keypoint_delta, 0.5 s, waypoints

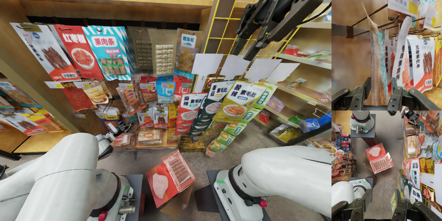R 208 56 286, -17 99 -2, -10 0 100, 49. L -305 696 554, 67 -7 74, 74 3 -67, 43. Camera 1217, 2 70 72, 100 -3 0

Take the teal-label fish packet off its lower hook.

R500500500501500496500500505 L502499512474493524538497467
